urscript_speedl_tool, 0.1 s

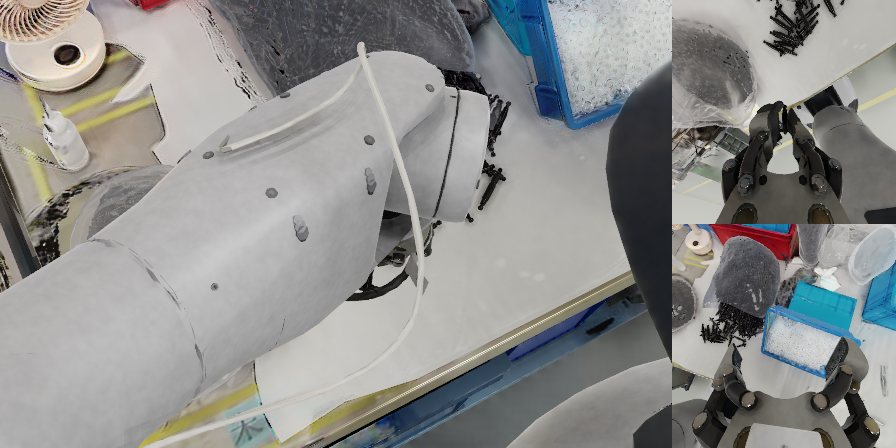R 314 584 570, -56 62 55, 70 -1 71, 121. L 32 662 290, -1 99 17, 98 4 -17, 6. Camera 843, 0 90 43, 100 0 0

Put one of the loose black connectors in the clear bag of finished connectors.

speedl(in_tool([0.000, 0.000, 0.000, 0.00, 0.00, 0.00]), a=5) # right
rq_move(0) # right
speedl(in_tool([-0.046, -0.054, -0.058, 0.08, 0.14, -0.70]), a=5) # left
rq_move(255) # left
